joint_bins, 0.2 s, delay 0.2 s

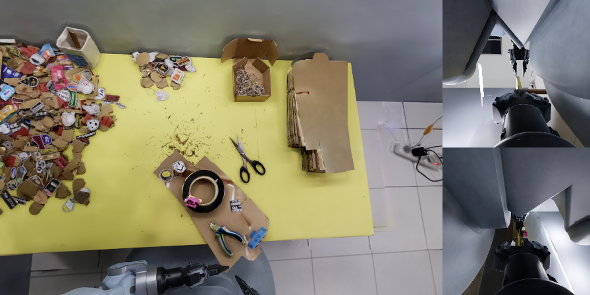R joints -102 68 7 56 -98 0 82, 43 -121 0, 77 64 0, 0 1 100, 22. L joints 51 -55 63 -68 79 1 -56, 82 -84 5, 12 -99 0, 0 0 -100, 2. Camera 306 3 703, 18 -12 -98, -3 -99 11

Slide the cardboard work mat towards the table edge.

128 128 128 128 128 128 128 54 127 127 129 129 128 126 127 43
